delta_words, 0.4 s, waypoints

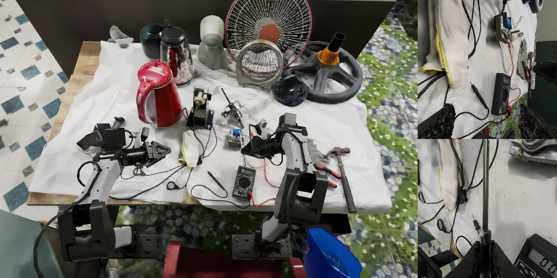R 152 848 424, -68 71 19, 73 68 8, 10. L -144 825 401, 80 48 36, 52 -85 -1, 53. Camera 968, 2 87 49, 100 -2 0

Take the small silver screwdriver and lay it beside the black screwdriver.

R left 72 up 33 away 1 tipaway 1 cw 6 tipleft 24 close 10 L right 30 up 5 near 3 tipnear 2 cw 2 tipright 16 open 1
